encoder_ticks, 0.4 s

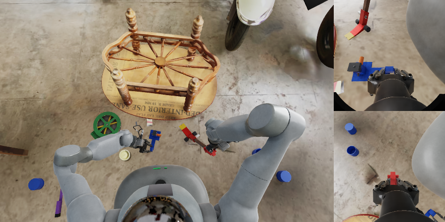R joints 60 68 -144 113 -49 28 -7, 281 -301 258, -21 -14 -97, -56 83 0, 20. L joints 14 -54 72 -70 -18 2 33, 325 69 25, -11 -49 -86, -98 22 0, 30. Camera 149 -5 1426, 31 -3 -95, -1 -100 2
2735,2825,407,3329,1490,2368,1970,20,2203,1437,2871,1253,1846,2069,2425,30

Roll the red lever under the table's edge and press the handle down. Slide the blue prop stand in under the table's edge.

2722,2850,436,3282,1513,2399,1985,9,2204,1434,2861,1232,1852,2071,2384,18
